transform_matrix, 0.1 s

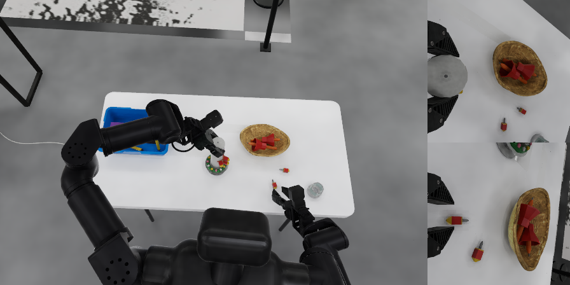R 369 -230 66, 66 27 -70, 37 -93 -1, 33. L 486 48 229, 22 -44 -87, -89 -45 -1, 56. Camera -26 35 1298, 44 3 -90, 9 -100 1
right matrix: 0.659 0.369 0.656 0.369 0.251 -0.929 0.271 -0.230 0.709 -0.014 -0.705 0.066; gripper: 0.033
left matrix: 0.387 -0.894 0.225 0.486 -0.780 -0.447 -0.437 0.048 0.492 -0.006 -0.871 0.229; gripper: 0.056

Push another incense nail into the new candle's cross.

right matrix: 0.664 0.348 0.662 0.373 0.244 -0.937 0.248 -0.234 0.707 -0.004 -0.708 0.057; gripper: 0.034
left matrix: 0.388 -0.895 0.222 0.484 -0.780 -0.447 -0.438 0.048 0.491 -0.003 -0.871 0.227; gripper: 0.043
